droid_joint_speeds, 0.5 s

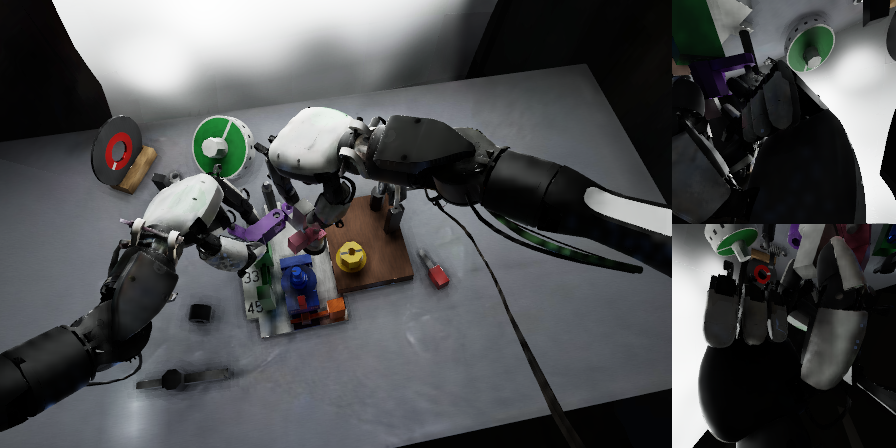R joints -19 -82 82 71 -10 -130, 494 19 125, -39 57 -73, -79 -61 -5, 20, tips 43 96 68, 46 50 73, 27 74 4, 40 74 -9, 51 73 -27. L joints 39 -67 66 -56 -32 75, 482 89 92, 3 -94 -34, 100 4 -1, 26, tips 35 -99 69, 35 -46 70, 12 -75 5, 24 -77 -10, 38 -77 -26. Camera 224 18 640, 42 -7 -90, -16 -99 0

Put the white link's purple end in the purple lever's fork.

[-0.01, -0.02, 0.02, -0.06, -0.01, 0.07, 1.00, 0.000, 0.000, 0.000, 0.000, 0.000, 0.000, 0.000, 0.000, 0.000, 0.000, 0.000, 0.000, 0.000, 0.000, 0.000, 0.00, 0.00, 0.00, 0.00, 0.00, 0.00, 1.00, 0.000, 0.000, 0.000, 0.000, 0.000, 0.000, 0.000, 0.000, 0.000, 0.000, 0.000, 0.000, 0.000, 0.000, 0.000]
